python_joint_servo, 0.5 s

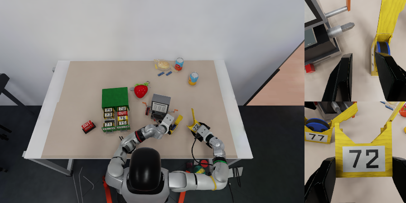R joints -7 -86 20 15 54 -20 42, 319 -275 110, 73 53 -43, 68 -64 36, 62. L joints -71 3 -43 16 -80 55 52, 345 -116 82, 63 -39 -67, -55 -84 -3, 27. Camera -108 -15 1107, 51 1 -86, 5 -100 2
right.servo_j([-0.123, -1.494, 0.341, 0.266, 0.949, -0.356, 0.728])
right.gripper.move(0.062)
left.servo_j([-1.246, 0.058, -0.748, 0.272, -1.402, 0.969, 0.900])
left.gripper.move(0.027)

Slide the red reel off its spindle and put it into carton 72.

right.gripper.move(0.058)
left.servo_j([-1.032, 0.278, -0.748, -0.060, -1.256, 0.805, 0.937])
left.gripper.move(0.028)
